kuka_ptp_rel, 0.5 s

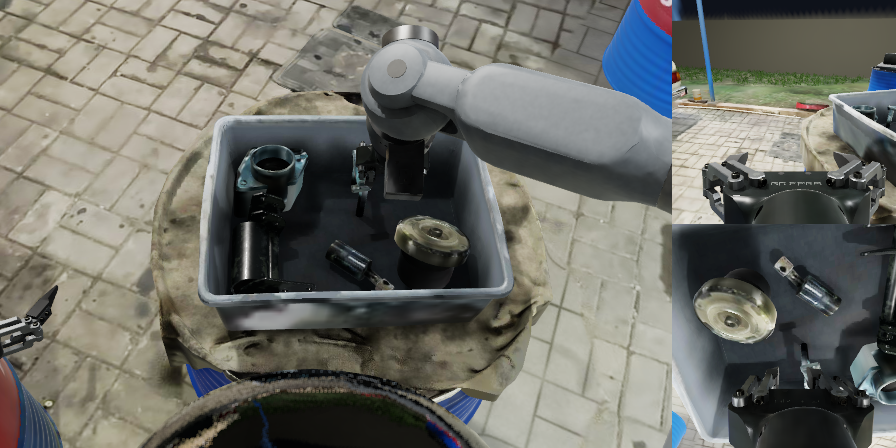R joints -135 -62 97 90 -10 24 -66, 586 -120 123, 35 -3 -94, 7 100 0, 34. L joints 109 -61 -75 -134 -43 34 23, 424 338 148, 92 -27 -28, -27 -96 1, 102. Camera -1 4 848, 58 -6 -81, -3 -100 5

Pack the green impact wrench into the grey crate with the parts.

R: PTP_REL {A1 7.97, A2 19.18, A3 -2.83, A4 20.76, A5 -0.37, A6 8.39, A7 -0.33}
R: GRIP(44.1)
